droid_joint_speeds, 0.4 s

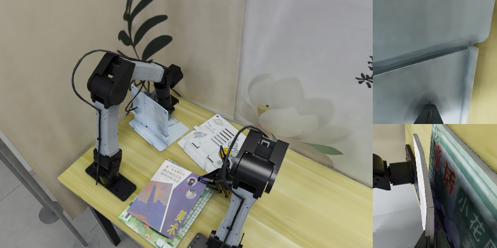R joints 8 108 45 -60 -67 -34, 170 -50 58, -34 89 -32, 10 -31 -95, 5. L joints 3 106 69 -50 2 -79, 335 244 24, 4 -3 -100, 99 -14 4, 0. Camera -238 -290 896, 52 39 -76, 60 -80 0

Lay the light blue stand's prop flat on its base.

[-0.01, 0.11, -0.02, 0.10, -0.01, -0.03, 1.00, 0.01, 0.02, -0.05, 0.06, 0.01, 0.01, 1.00]
